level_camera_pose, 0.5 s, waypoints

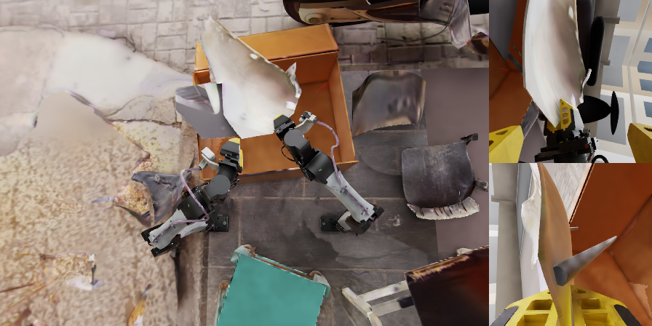R 32 1023 345, -39 39 84, 35 90 -25, 4. L -103 970 233, 34 23 91, 0 -97 24, 75. Camera 1443, -8 98 18, 100 8 0
R508756336461539584535590475004 L474742308534523591500403524075

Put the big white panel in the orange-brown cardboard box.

R508754336460536584533591476000 L474748309530530591507405529075
